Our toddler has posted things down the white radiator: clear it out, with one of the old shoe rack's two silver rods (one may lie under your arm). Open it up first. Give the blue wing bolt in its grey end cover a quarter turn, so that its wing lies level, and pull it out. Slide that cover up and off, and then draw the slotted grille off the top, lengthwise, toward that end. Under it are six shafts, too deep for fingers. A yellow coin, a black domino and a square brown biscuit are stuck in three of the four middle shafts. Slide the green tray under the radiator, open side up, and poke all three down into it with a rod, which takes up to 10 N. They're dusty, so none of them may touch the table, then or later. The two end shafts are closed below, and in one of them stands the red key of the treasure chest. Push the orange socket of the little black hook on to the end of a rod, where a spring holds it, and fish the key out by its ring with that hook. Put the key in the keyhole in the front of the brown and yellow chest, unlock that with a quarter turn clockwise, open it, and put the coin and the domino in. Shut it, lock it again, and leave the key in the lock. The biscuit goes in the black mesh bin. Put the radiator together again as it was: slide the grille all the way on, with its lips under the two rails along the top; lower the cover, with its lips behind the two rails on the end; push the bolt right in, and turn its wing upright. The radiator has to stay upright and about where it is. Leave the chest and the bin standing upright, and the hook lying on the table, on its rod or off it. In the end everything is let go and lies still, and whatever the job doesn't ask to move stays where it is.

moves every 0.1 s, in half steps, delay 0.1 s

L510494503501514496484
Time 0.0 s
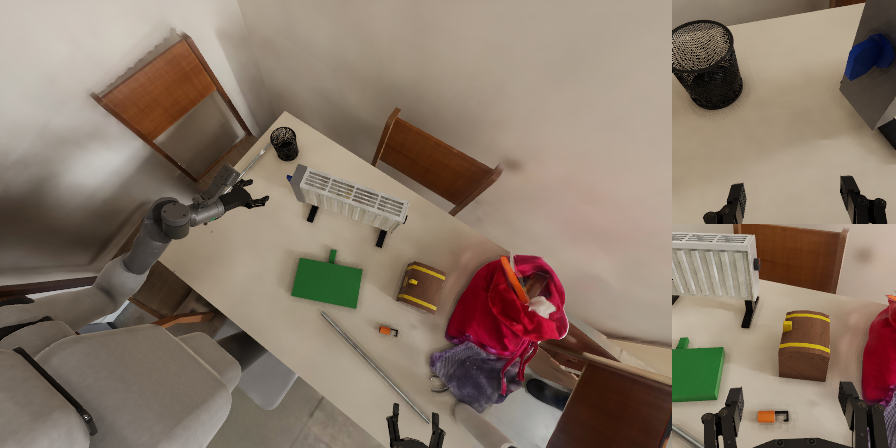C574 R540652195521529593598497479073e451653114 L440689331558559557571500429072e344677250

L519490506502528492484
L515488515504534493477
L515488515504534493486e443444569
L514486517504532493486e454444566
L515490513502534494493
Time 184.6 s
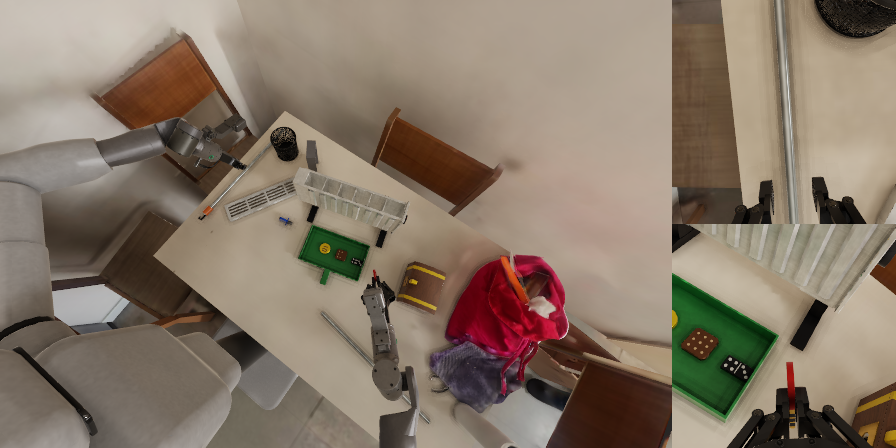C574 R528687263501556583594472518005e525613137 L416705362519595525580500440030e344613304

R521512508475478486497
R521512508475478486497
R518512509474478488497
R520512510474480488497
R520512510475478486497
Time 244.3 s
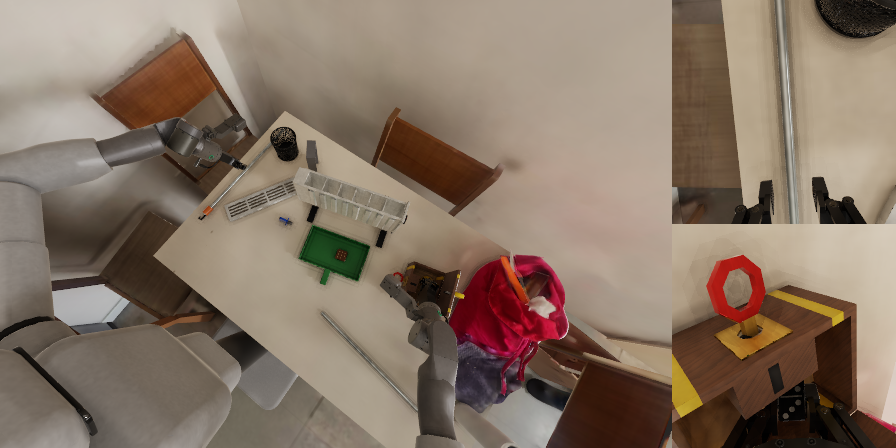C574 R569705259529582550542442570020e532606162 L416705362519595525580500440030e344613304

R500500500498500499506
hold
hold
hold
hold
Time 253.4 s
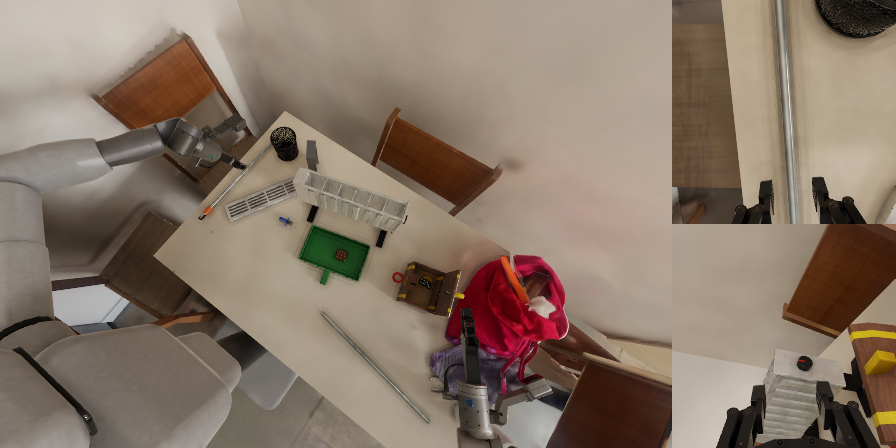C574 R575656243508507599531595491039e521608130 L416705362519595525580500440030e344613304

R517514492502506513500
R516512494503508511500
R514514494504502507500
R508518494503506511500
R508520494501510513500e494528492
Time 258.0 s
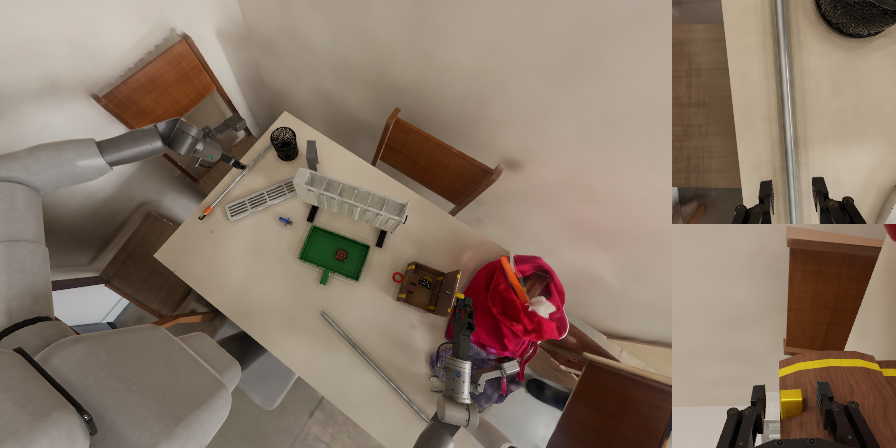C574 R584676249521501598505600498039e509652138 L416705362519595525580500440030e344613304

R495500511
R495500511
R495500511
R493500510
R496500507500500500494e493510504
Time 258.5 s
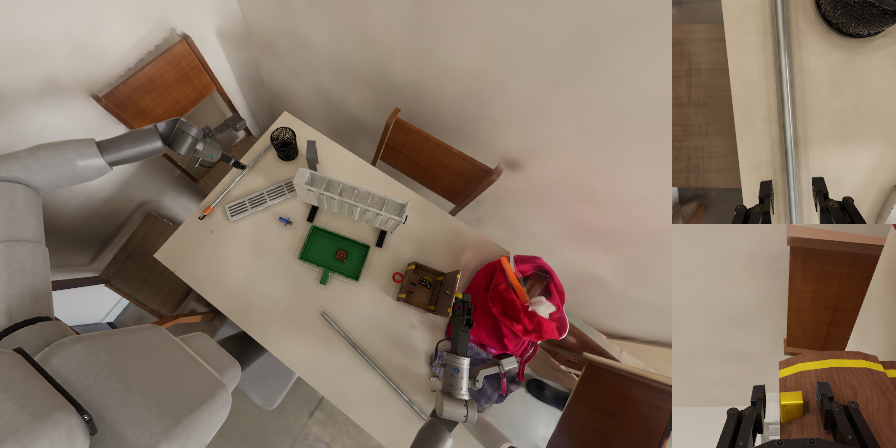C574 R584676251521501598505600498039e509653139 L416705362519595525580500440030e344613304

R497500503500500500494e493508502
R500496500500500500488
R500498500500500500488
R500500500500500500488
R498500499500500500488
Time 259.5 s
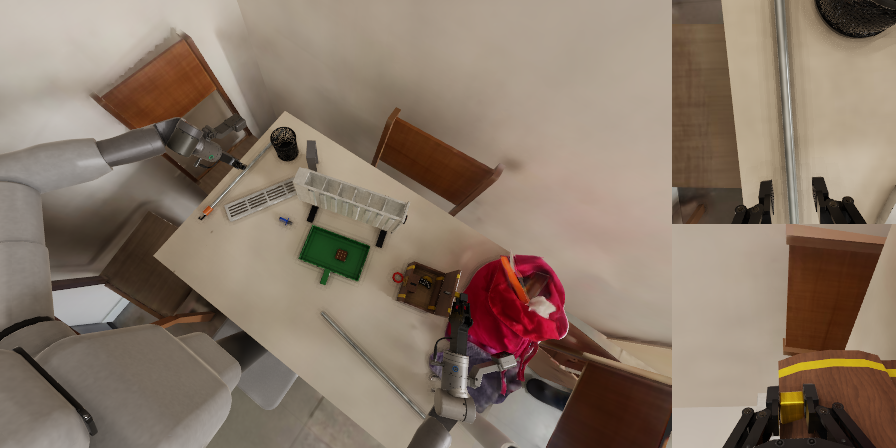C574 R583676252521501598505600498018e508654140 L416705362519595525580500440030e344613304

R498498499500500500504
R498498499
R500498500
R500498500
hold
R488498505496498486500
R478496510489498474500
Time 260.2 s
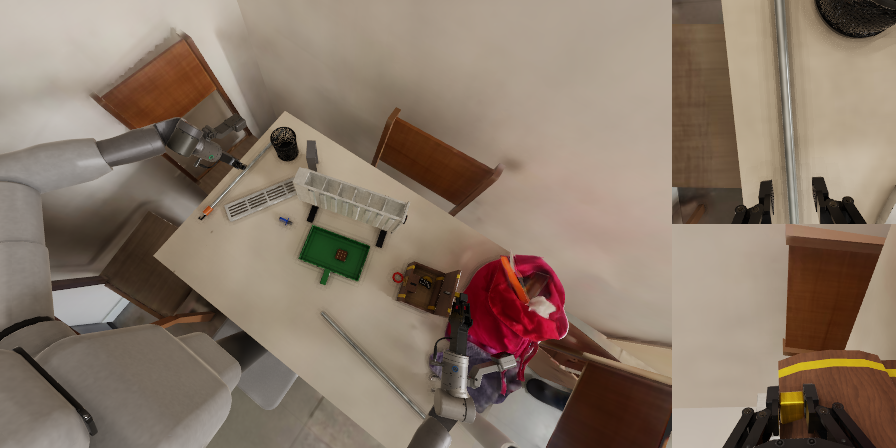C574 R583676252521501598507600497018e508654139 L416705362519595525580500440030e344613304

R472496511486500469500
R470498510487500467500
R470500510489500468500
R472502511488498469500
R472504511486498469500
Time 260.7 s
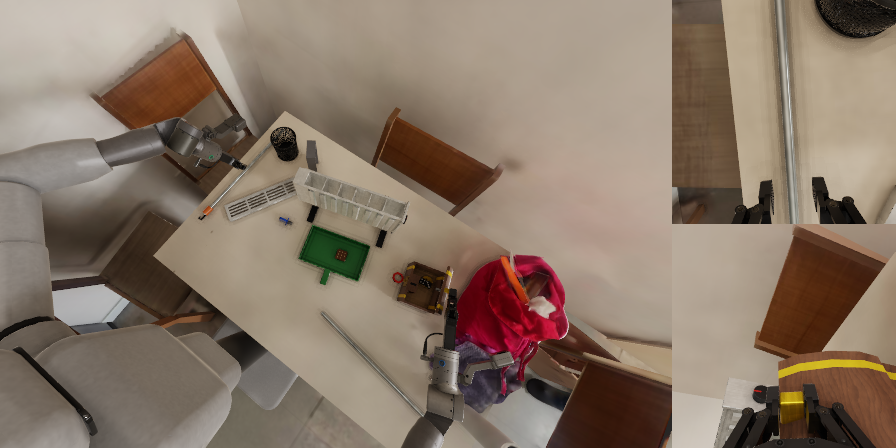C574 R577676254523506597534593486018e507652135 L416705362519595525580500440030e344613304

R472506511486500469500
R473508509488500469500
R473510509488500469500
R473512509487498467500
R473514509487498467500
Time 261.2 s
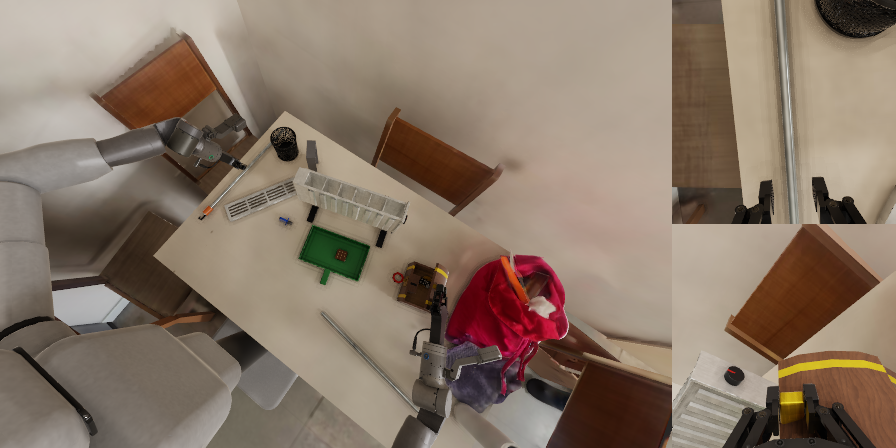C574 R570678257525511596559577476018e506650132 L416705362519595525580500440030e344613304

R474516509486500469500
R476516510486500469500
R477518508486500469500
R479518507487500471500
R486512504492500483500
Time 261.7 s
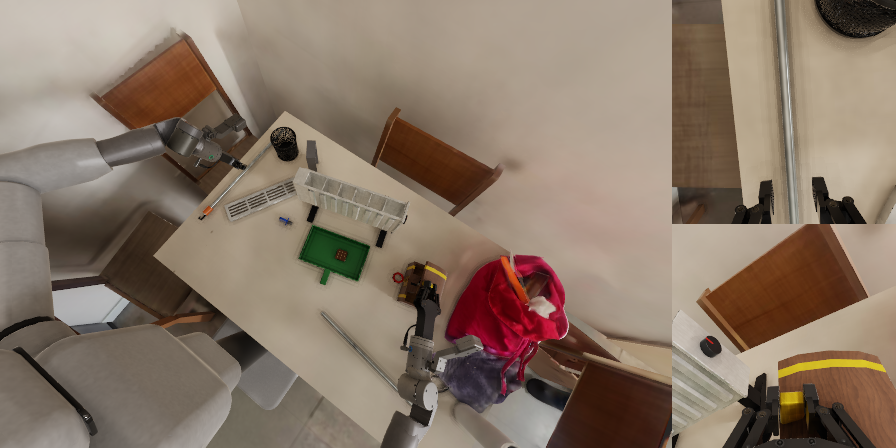C574 R564682259528515595578554468018e506648130 L416705362519595525580500440030e344613304

R488512505494500484500
R486516504492498479500
R486516504491500481500e508492500
R488514505492500483500e508492500
R488514505492498483500
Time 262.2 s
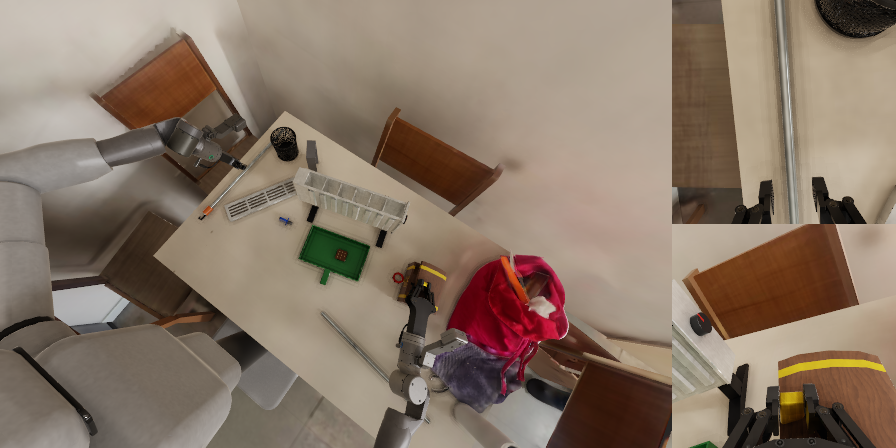C574 R562685260531516594586537465018e506648130 L416705362519595525580500440030e344613304

R491514504492498483500
R491512504494500486500
R493512502495500488500
R493512502495500488500
R495510503495500488500
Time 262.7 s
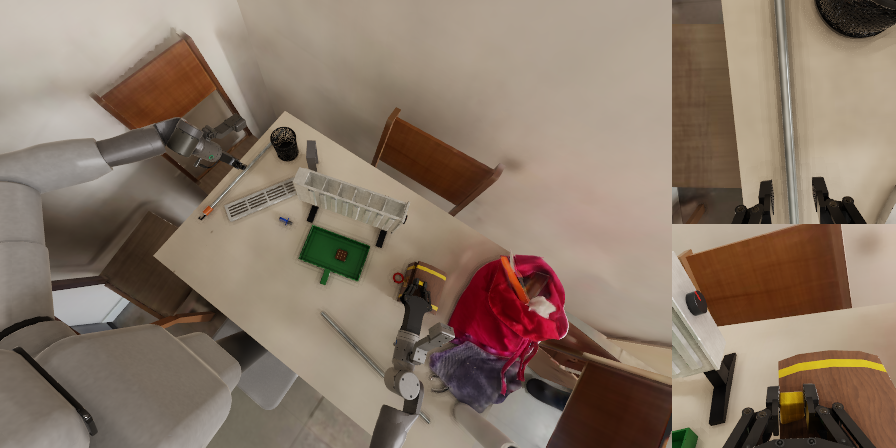C574 R560688261533517593590523464018e507648131 L416705362519595525580500440030e344613304

R495510503496500491500
R495510503496500491500
R495510503496500491500
R498506501
R498506501497500495500
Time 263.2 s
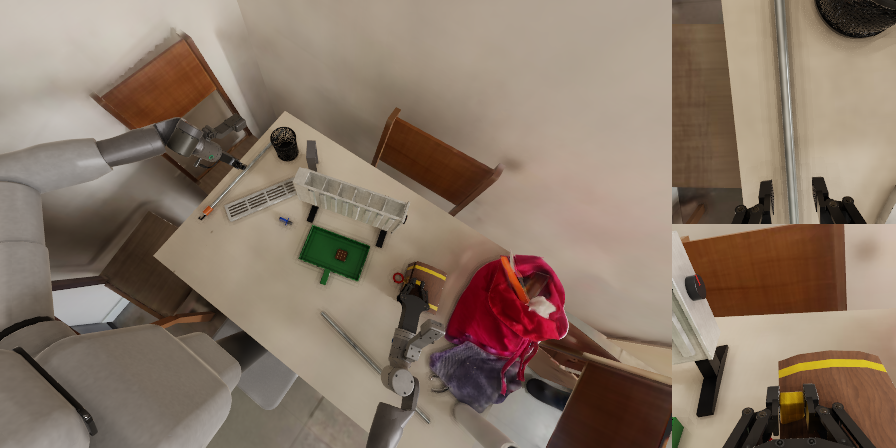C574 R559690261534517592592514463018e507648131 L416705362519595525580500440030e344613304

R498508501496500493500
R496510501496500491500
R496510501496500491500
R498510501496500491500
R497510503496500491500
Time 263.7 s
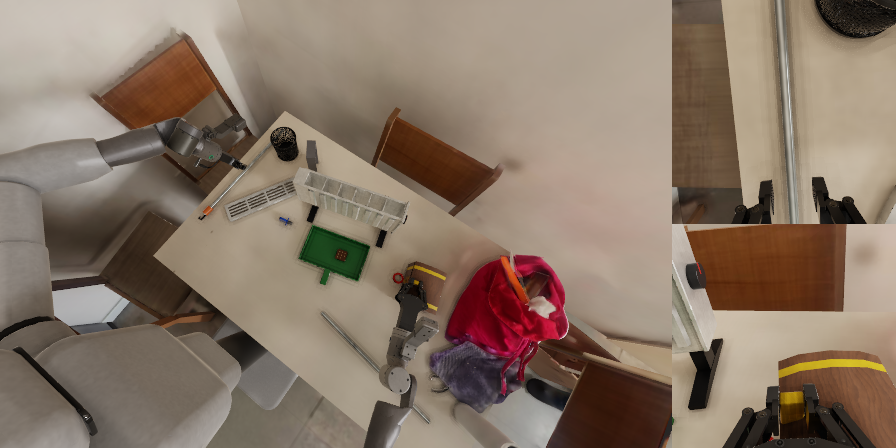C574 R558691262536517592593506463018e507649132 L416705362519595525580500440030e344613304

R498508501496500493500
R498504501
hold
hold
hold
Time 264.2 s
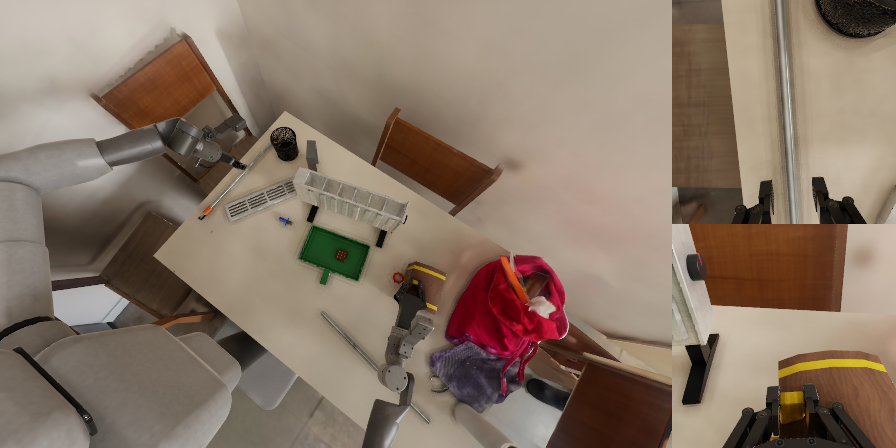C574 R558692262537517592593502463018e507649132 L416705362519595525580500440030e344613304

R498502499500500500514
R500502500500500500509
R500500500500500500506
hold
hold
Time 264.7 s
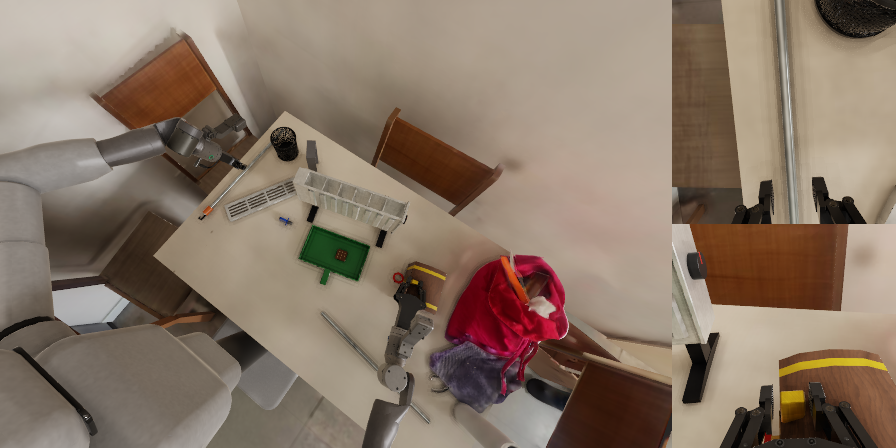C574 R558693262536517591593502463027e507649132 L416705362519595525580500440030e344613304

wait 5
R496492493499500498508
R493482488498498493508
R490478483496498493506
R491478481496498493500
R489480480496498493500
R493488488497500495500
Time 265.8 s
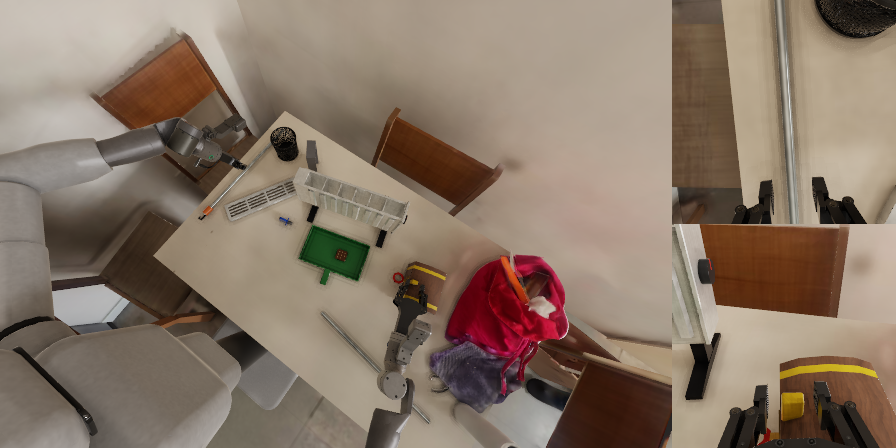C574 R556688258537517591593496464035e508644128 L416705362519595525580500440030e344613304

R492496493492496485500
R488500497486494471500
R488502497482494468500
R486504498482492468500
R488504497482492468494
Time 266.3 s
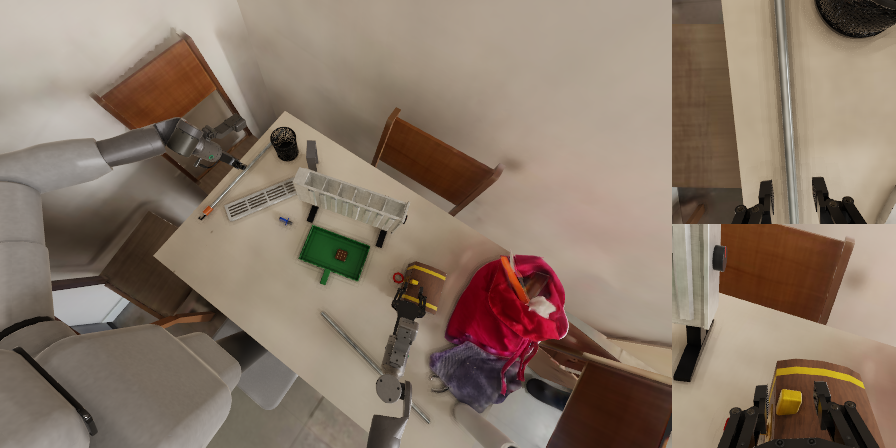C574 R554686257537519591591473469035e510639127 L416705362519595525580500440030e344613304

R488504499484492468494
R487500501484492468494
R488500499484494468500e515476504
R488498499485494466500
R487502501483492466500
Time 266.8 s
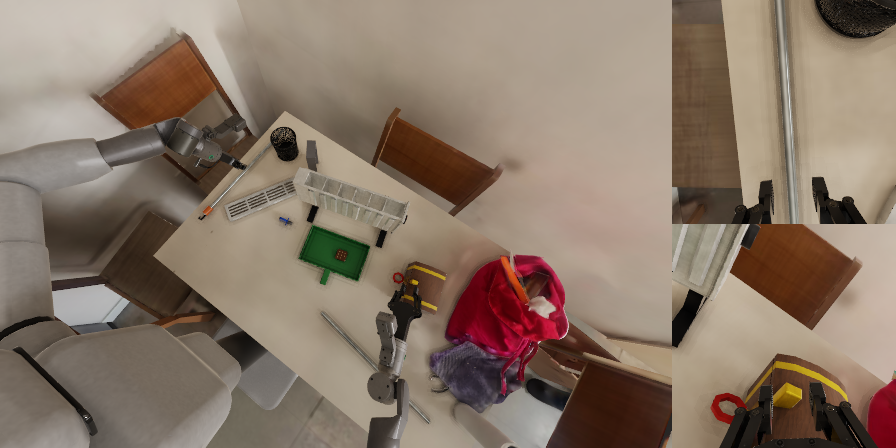C574 R552687256538521590580443480028e513634127 L416705362519595525580500440030e344613304

R489504501484492468500
R490504499484494468500
R490506499484494468494
R488508499484492468494
R490514499485492466495
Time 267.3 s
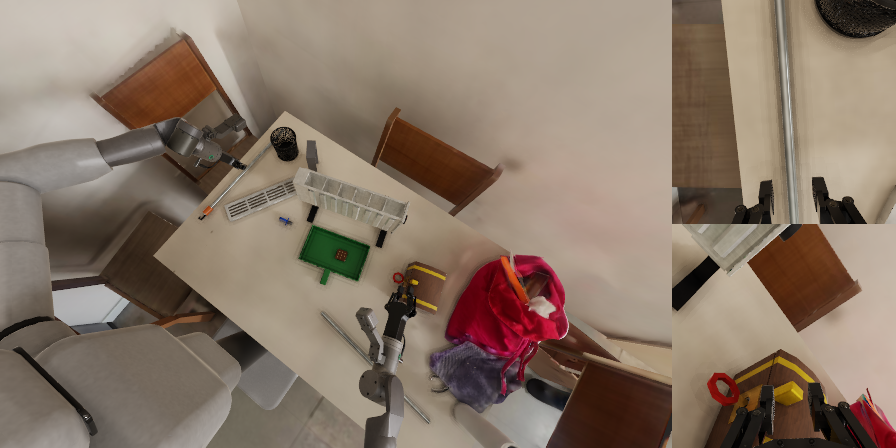C574 R549688256539523589559420495025e514632128 L416705362519595525580500440030e344613304

R490520499485494466500
R490526499485496473500
R492526498488496478500e504506509
R494522498489496480500
R498520499490496483500
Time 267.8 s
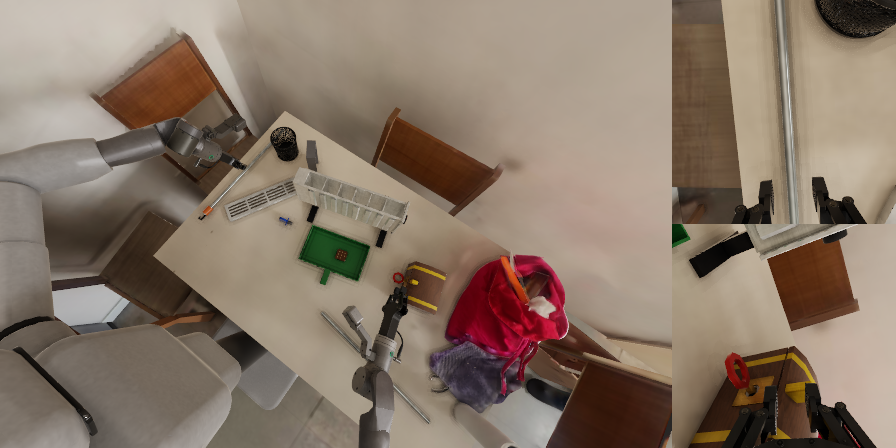C574 R547693256540524588536407509022e515634129 L416705362519595525580500440030e344613304

R498520499494498486500
R498520499495498488500
R496518499495498490500
R500516500495498490500
R498516499494500492500
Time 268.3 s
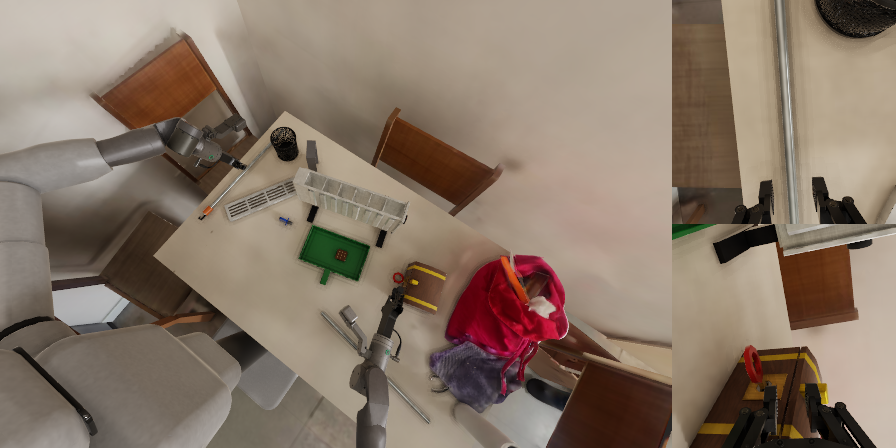C574 R546697256541524588524404515022e514636130 L416705362519595525580500440030e344613304

R501512498495500494500
R498510499497498495500
R498510499497498495500
R498512499497500495500
R500510500497500495500
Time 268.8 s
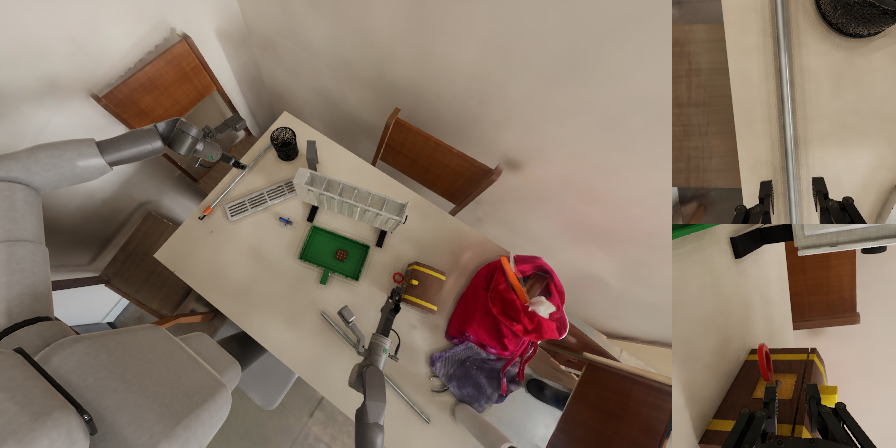C574 R545700255542524588519403518022e514637131 L416705362519595525580500440030e344613304

R500512500497500495500
R500510500496500493500
R498512499496498493500
R498510499497498495500
R501512498497500495500
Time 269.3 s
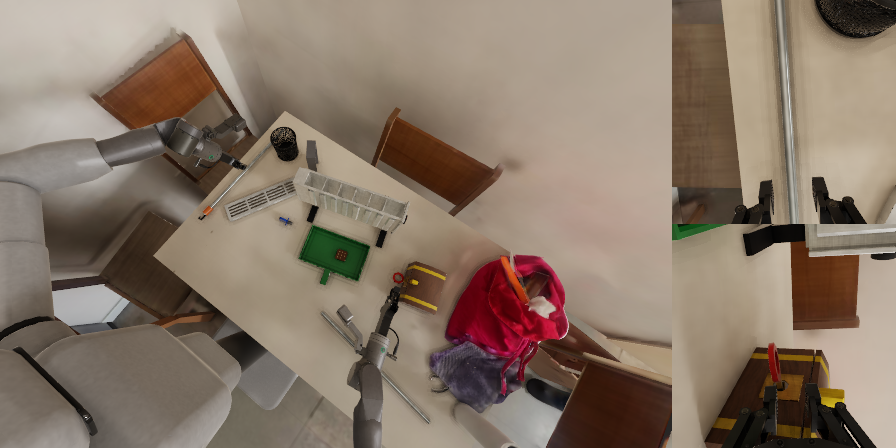C574 R545702255542524587513403521022e514639131 L416705362519595525580500440030e344613304

R500510500497500495500
R498510499495498494500
R500508500
R501504498
hold
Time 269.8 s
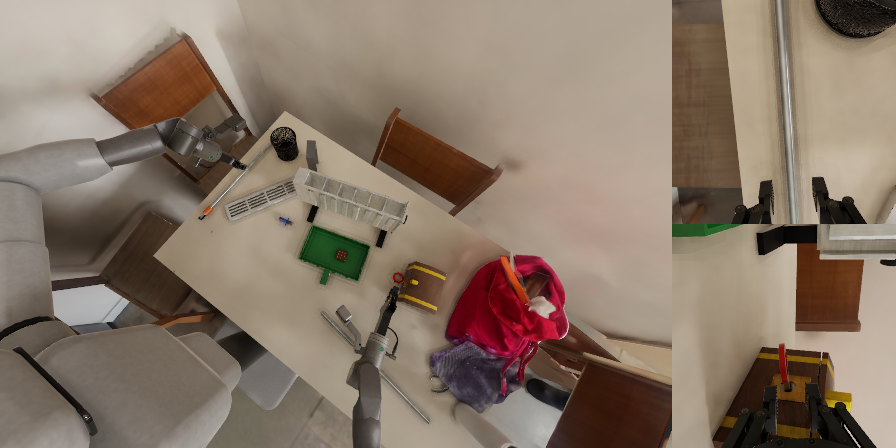C574 R545704255542525587509403523022e514640132 L416705362519595525580500440030e344613304

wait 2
R503506505499500496500
R507508510498500493500
R509508513496502493500
R508504509
R504504507499500496500
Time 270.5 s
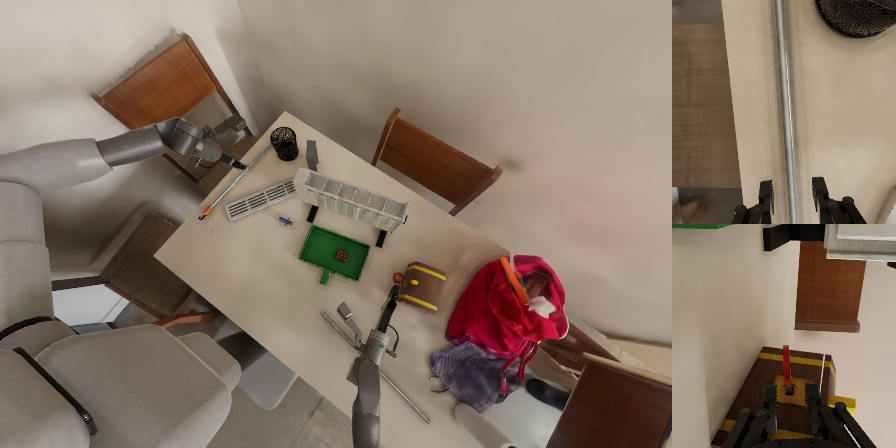C574 R546705257544524587505403525022e513642133 L416705362519595525580500440030e344613304

R506506508
R507506510499500496500
R507504510497500495500
R505504506
R505502506
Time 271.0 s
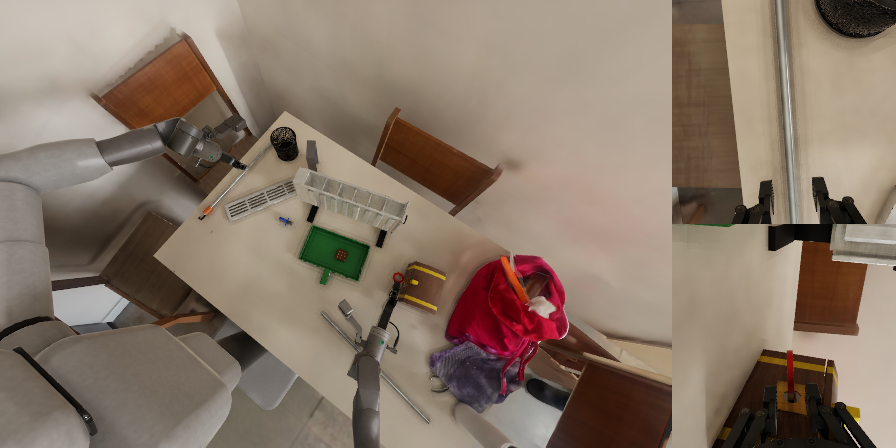C574 R547706259544524586501403526022e513644135 L416705362519595525580500440030e344613304

R505504506
R504502507501500498500
R504502509
R506504508
R506504508
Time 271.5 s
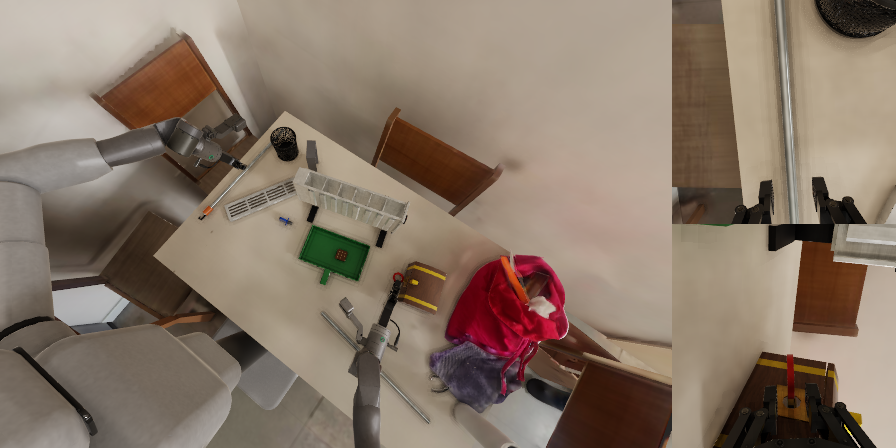C574 R548706260545524586500403526022e513645136 L416705362519595525580500440030e344613304

R504504507
R504502509
R504502509
R504502507
R503502505500500500479
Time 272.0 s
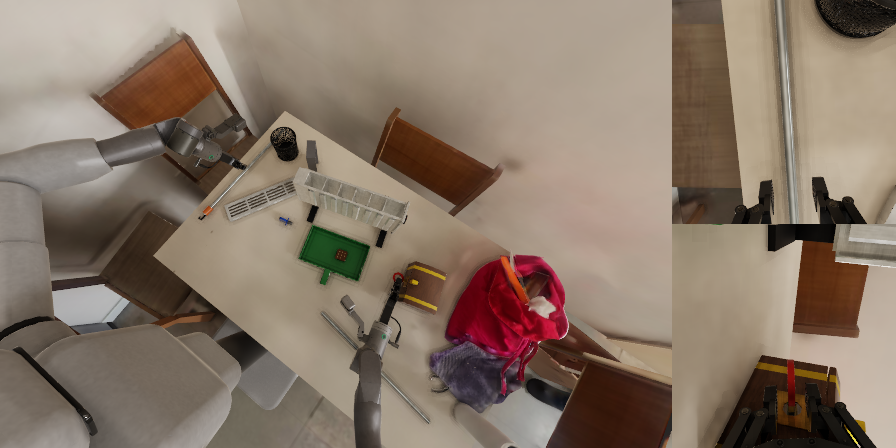C574 R549707262545523586500403526022e513646138 L416705362519595525580500440030e344613304

R501502502499500498479
R499502502498500499490
hold
hold
hold
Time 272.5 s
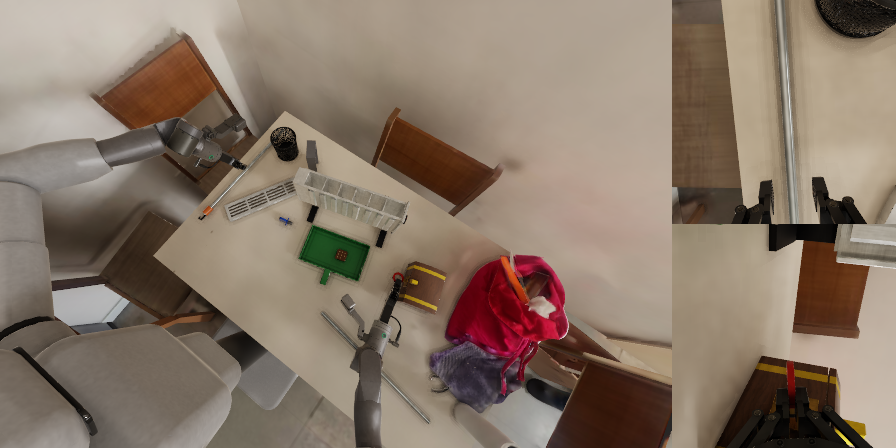C574 R549707263545524586500404527005e513646138 L416705362519595525580500440030e344613304

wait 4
R500500500504500507497
R500498500506500514497
R501496498500500515497
R501496498492500512497
R501498498484500512497
R501500498478500510497
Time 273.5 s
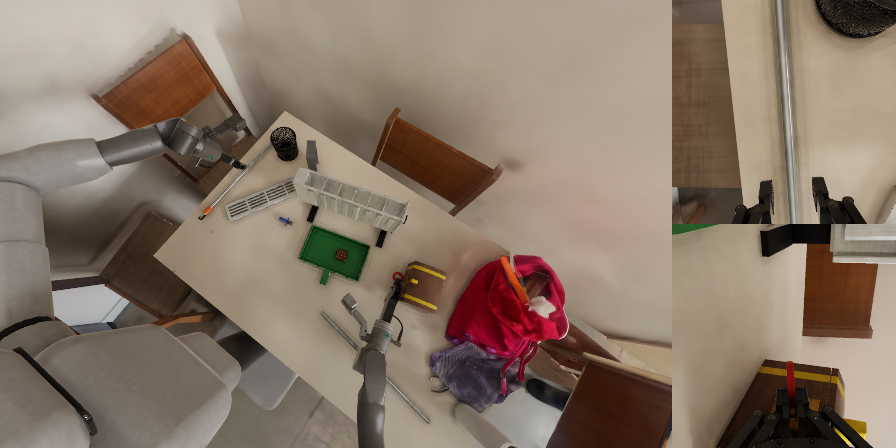C574 R549706263542530586511405528005e514644137 L416705362519595525580500440030e344613304

R501500498474500509497
R501500498474500509497
R501500498474502511497
R501500498474502511497
R501500498474500509497
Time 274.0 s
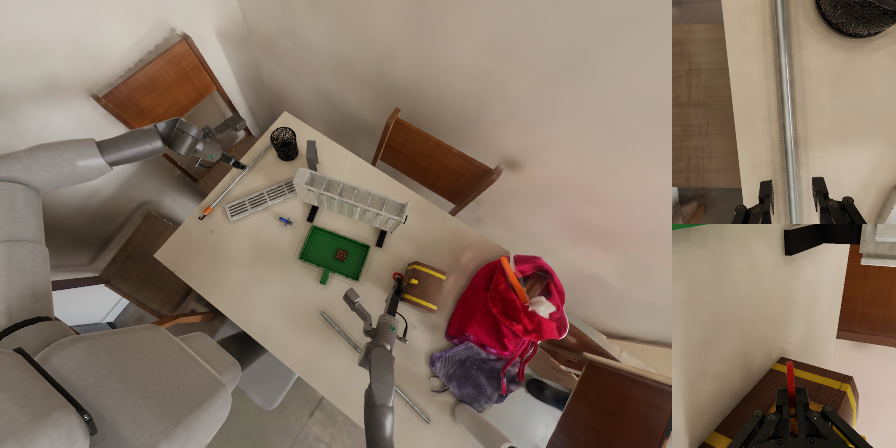C574 R549706263538553576520415549005e518639139 L416705362519595525580500440030e344613304

R501500498474500509497
R501500498474500509497
R502500501474500509497
R502500501474500509497
R501500502474500509497
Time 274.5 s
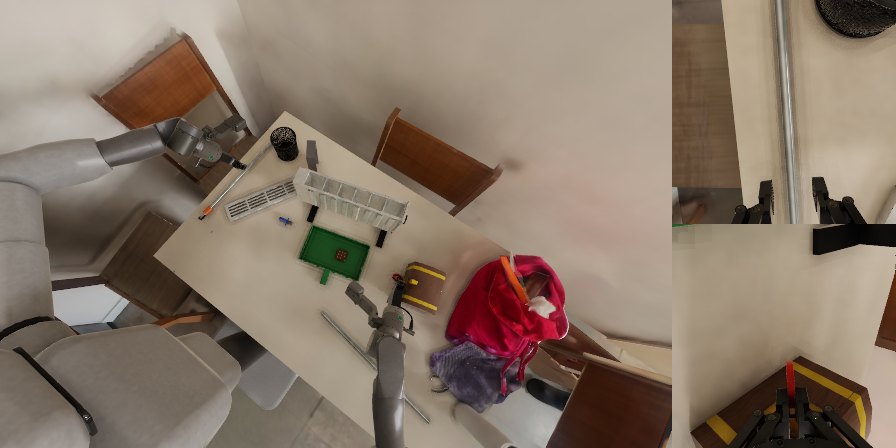C574 R549706262532572561526431567005e522637144 L416705362519595525580500440030e344613304

R501500502474502509497
R503500503476502510497e516494544
R503500503479500508497e515492542
R503500503481500507497
R503500503483500508497
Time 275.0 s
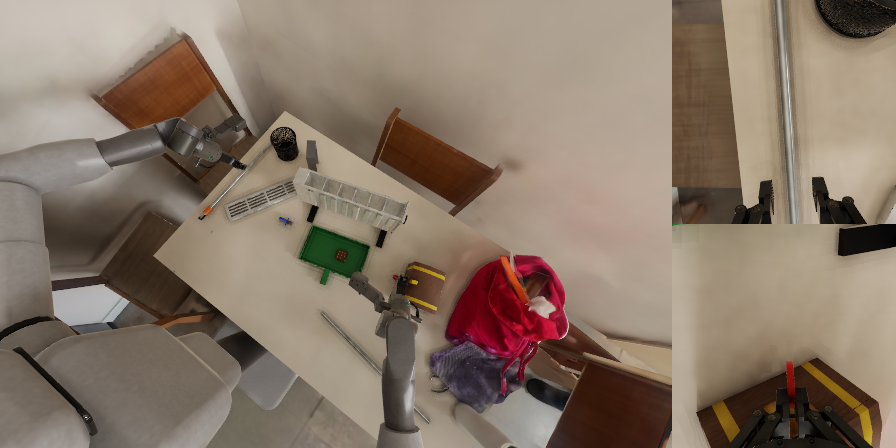C574 R549706262525586544532450580005e525637154 L416705362519595525580500440030e344613304

R501500502483500508497
R501500502484502506497
R503502503484502506497
R502502501484500506497
R502502501484500506497e511480541
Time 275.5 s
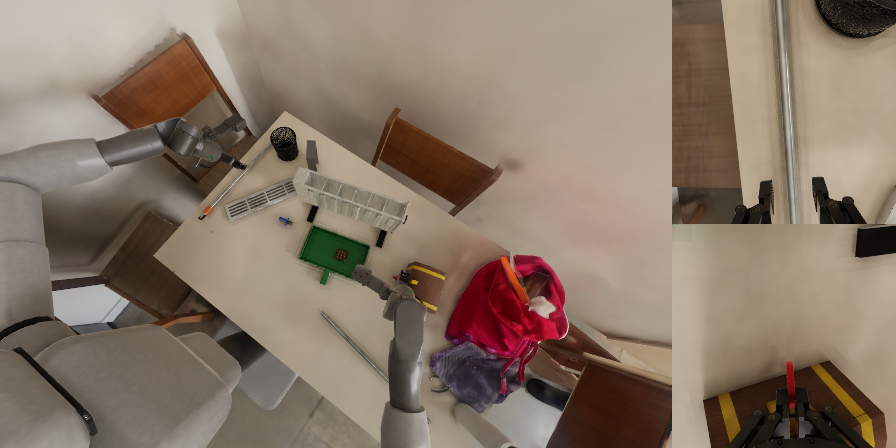C574 R549706262520593530535465587005e526637164 L416705362519595525580500440030e344613304

R502502501483500508497e513474543
R504500501481500507497
R501502502482500505497
R501502502482502505497
R501502502484502506497e508468546
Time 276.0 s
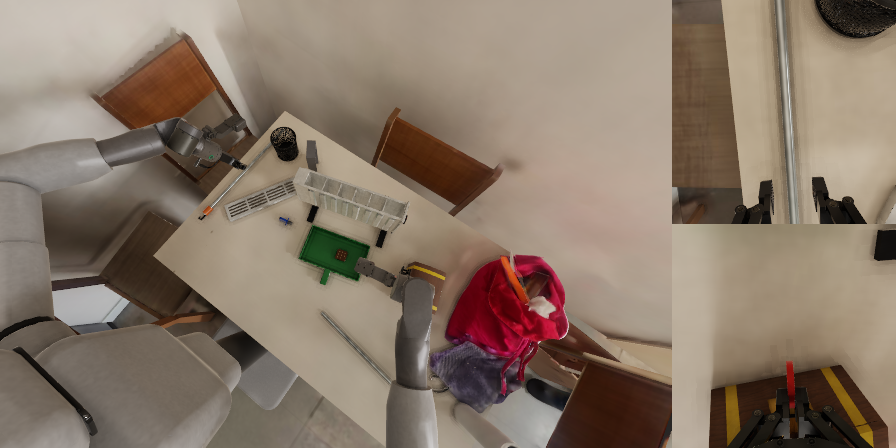C574 R549706262514598515536481591005e528633174 L416705362519595525580500440030e344613304

R502502501483500508497e508462546
R504502501482498505497
R502502501482500505497
R502502501484502506497
R502502501482500505497
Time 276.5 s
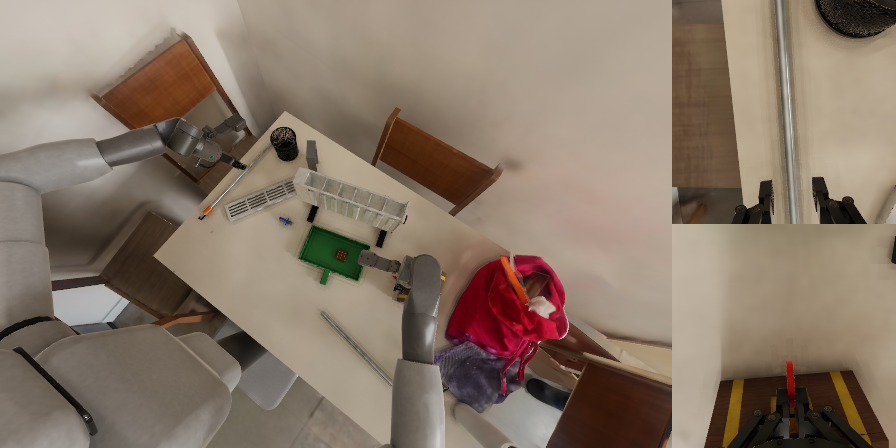C574 R549706262507600500537497593005e529625186 L416705362519595525580500440030e344613304

R502502501482500505497e490448564
R502502501482500505497
R509502498494500498497
R511502497508500494497
R511502497517500492497e517470461
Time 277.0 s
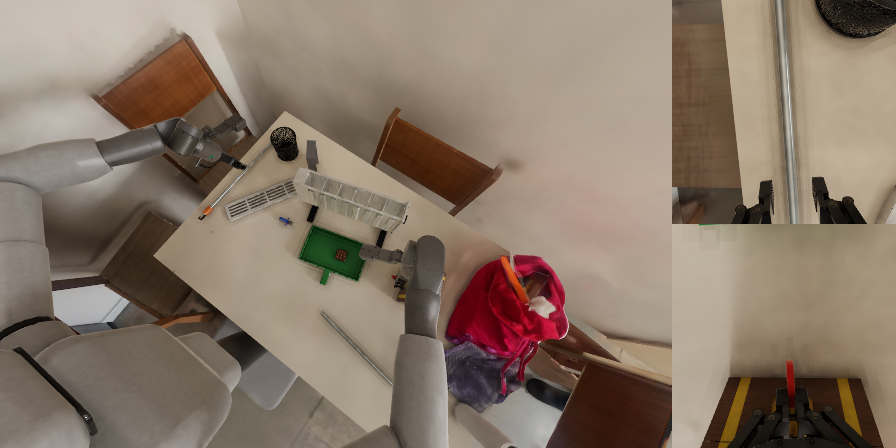C574 R548706263503599490537508593005e528616196 L416705362519595525580500440030e344613304

R511502497517500490497e515468463
R512500495509500492496
R507500496
R507500498
R507500498
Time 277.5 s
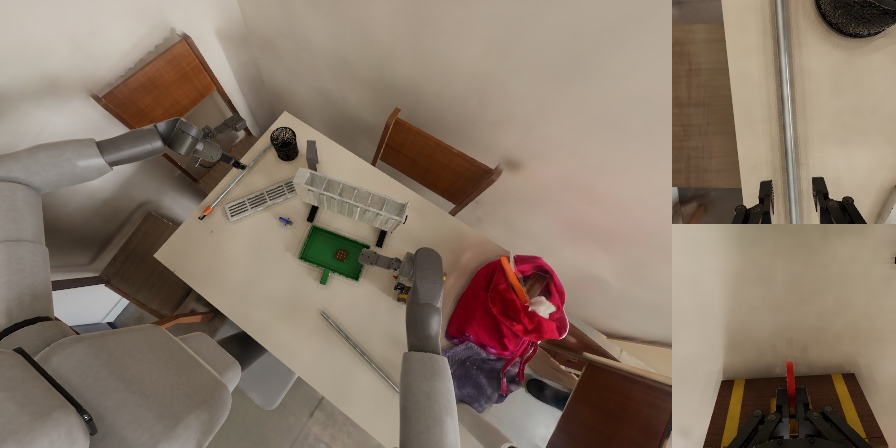C574 R549706263507600498537499593005e530612190 L416705362519595525580500440030e344613304

R507500498
R507500498
R507500498
R504500499
R504500499
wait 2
R502500499500500500514
R502500499500500500509
R500500500500500500507
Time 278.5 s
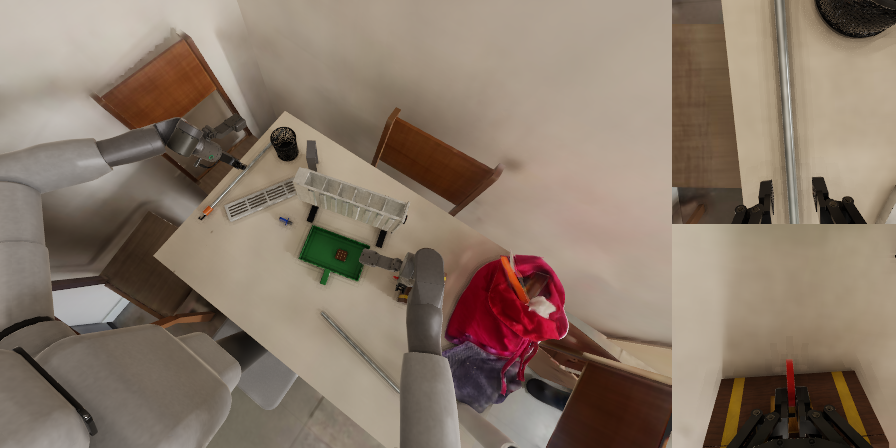C574 R550706262507600498538499593010e530612190 L416705362519595525580500440030e344613304

R494500505
R494500505
R494500505
R492488506502498501504
R490476505
R493476504
R494476505502500501507e499472504
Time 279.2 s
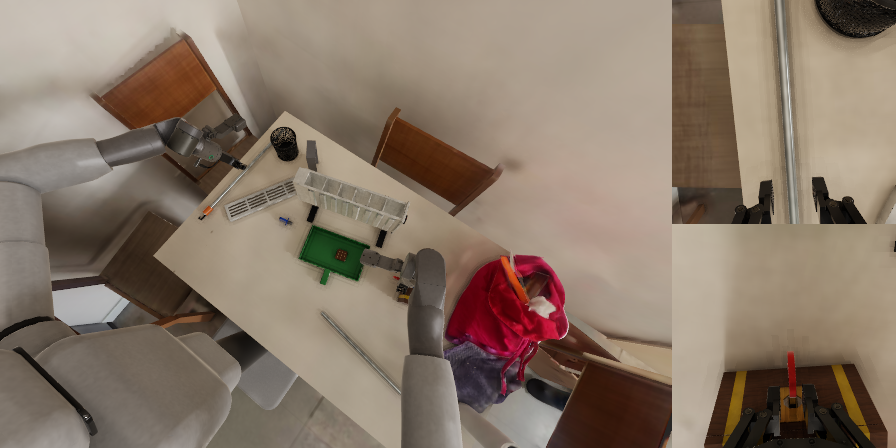C574 R550704262508600498538499593017e530611189 L416705362519595525580500440030e344613304

R494472505499500502507e498464506
R499466504
R496476505
R496478499
R499474496e500468494
